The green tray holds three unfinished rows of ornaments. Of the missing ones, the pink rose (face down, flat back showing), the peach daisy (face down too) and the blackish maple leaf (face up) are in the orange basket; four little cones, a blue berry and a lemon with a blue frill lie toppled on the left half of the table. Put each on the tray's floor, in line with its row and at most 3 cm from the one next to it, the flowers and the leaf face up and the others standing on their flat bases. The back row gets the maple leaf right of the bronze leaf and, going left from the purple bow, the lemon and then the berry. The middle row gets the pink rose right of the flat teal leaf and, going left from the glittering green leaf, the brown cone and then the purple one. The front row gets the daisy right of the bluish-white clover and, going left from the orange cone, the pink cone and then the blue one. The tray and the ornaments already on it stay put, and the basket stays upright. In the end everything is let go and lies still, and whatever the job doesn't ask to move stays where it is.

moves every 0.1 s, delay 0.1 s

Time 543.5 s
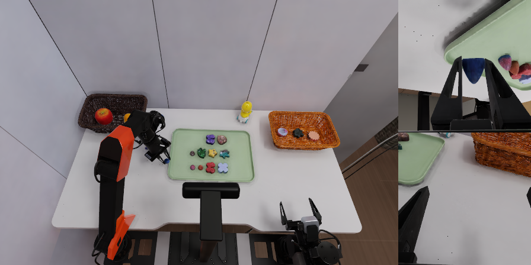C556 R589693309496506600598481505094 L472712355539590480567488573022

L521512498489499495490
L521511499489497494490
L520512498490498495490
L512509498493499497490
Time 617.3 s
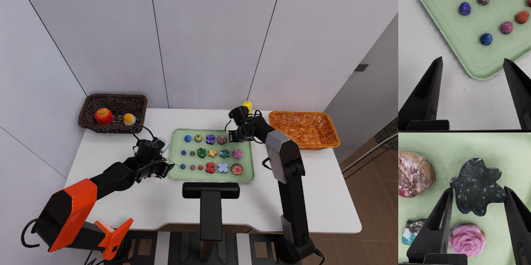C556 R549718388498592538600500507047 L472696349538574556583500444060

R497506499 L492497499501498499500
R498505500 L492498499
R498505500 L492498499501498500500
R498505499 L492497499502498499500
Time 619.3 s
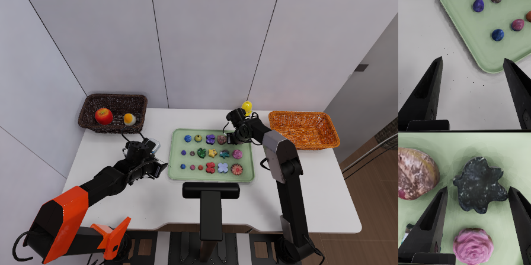C556 R548721387498593536600499509058 L466694348537571560585500448060

R504471490
R505463486
R506460485
R506464486
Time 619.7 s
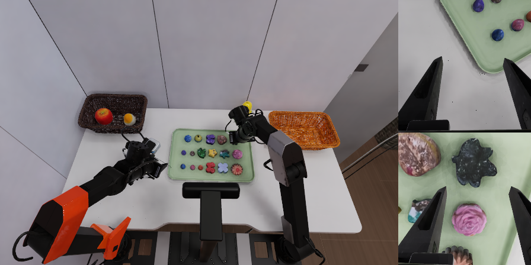C556 R549712383498594535600499509059 L466694349537571560585500448060

R506468487
R503481493
R501491498
R500498500
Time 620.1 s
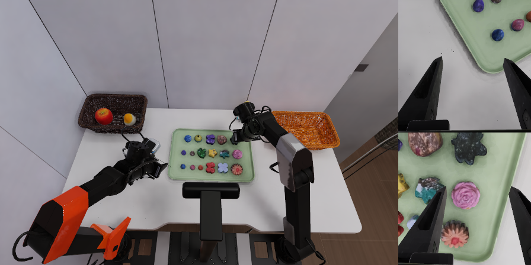C556 R551702379497593537600500509059 L466694349537571560585500448060

hold
hold
hold
hold
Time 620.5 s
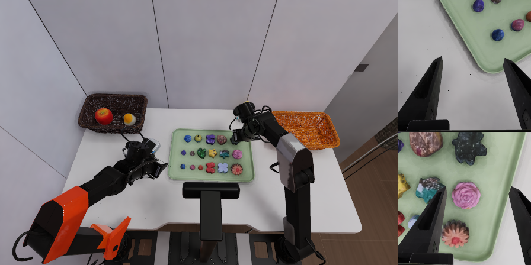C556 R551702379497593537600500509059 L466694349537571560585500448060

hold
hold
hold
hold
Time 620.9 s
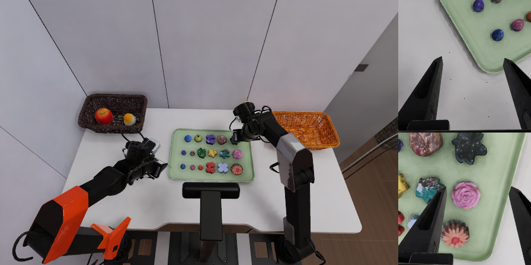C556 R551702379497593537600500509059 L466694349537571560585500448060

hold
hold
hold
hold
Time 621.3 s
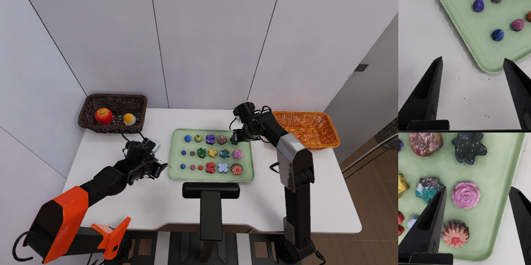C556 R551702379497593537600500509059 L466694349537571560585500448060

done
